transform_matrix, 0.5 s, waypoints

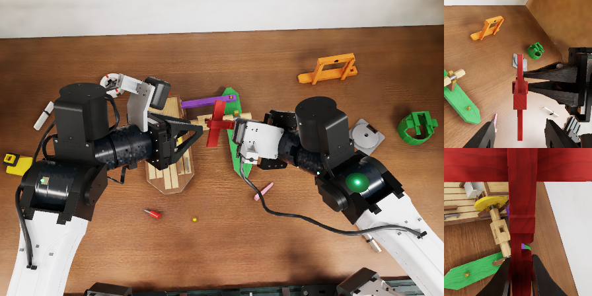R 310 -32 291, 59 59 -55, 77 -22 59, 13. L 282 73 353, 42 -80 -44, -59 -60 54, 37. Camera 19 32 914, 37 -2 -93, -4 -100 0
right matrix: -0.225 0.775 0.591 0.310 0.777 -0.223 0.588 -0.032 0.587 0.592 -0.552 0.291; gripper: 0.013
left matrix: 0.697 -0.585 0.415 0.282 -0.029 -0.601 -0.799 0.073 0.717 0.544 -0.436 0.353; gripper: 0.037

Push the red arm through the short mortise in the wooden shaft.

right matrix: -0.221 0.775 0.592 0.310 0.780 -0.225 0.585 -0.033 0.586 0.591 -0.554 0.296; gripper: 0.000
left matrix: 0.696 -0.587 0.415 0.282 -0.029 -0.600 -0.800 0.073 0.718 0.544 -0.434 0.352; gripper: 0.038
